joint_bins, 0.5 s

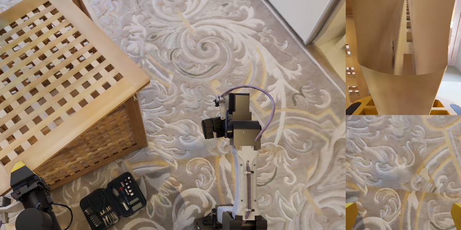R joints -14 77 97 -83 -6 -11, 276 -278 310, 47 0 -88, -1 -100 0, 94. L joints 20 41 77 -37 3 -90, 214 298 489, 95 30 -1, 1 1 100, 15. Camera -83 -23 1293, 40 -9 -91, -23 -97 0

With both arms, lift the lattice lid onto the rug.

128 128 128 128 128 128 255 129 121 124 125 129 128 0
